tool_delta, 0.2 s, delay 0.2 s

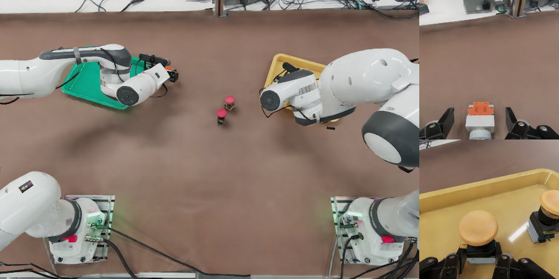R 350 913 567, 48 66 58, 77 0 -64, 37. L -204 902 642, 22 63 74, 96 0 -28, 68. Camera 936, -2 95 33, 100 2 0

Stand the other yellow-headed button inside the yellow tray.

R500500500500500500463 L491499507500498500501
